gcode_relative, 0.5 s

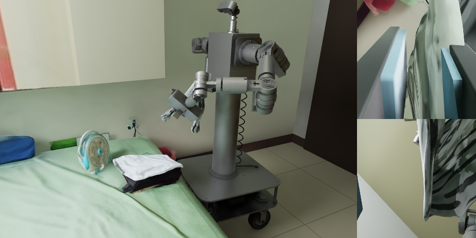R 285 -94 485, 31 91 28, -72 42 -55, 56. L 441 270 516, 3 -85 -52, 68 -37 64, 12. Camera 855 1408 923, -33 -88 -34, -94 35 0

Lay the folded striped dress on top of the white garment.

T1 G91 G1 X3.5 Y5.9 Z-1.3 A-0.3 B-1.6 C0.9 S55.7
T2 G91 G1 X0.0 Y0.0 Z0.0 A0.0 B0.0 C0.0 S0.0
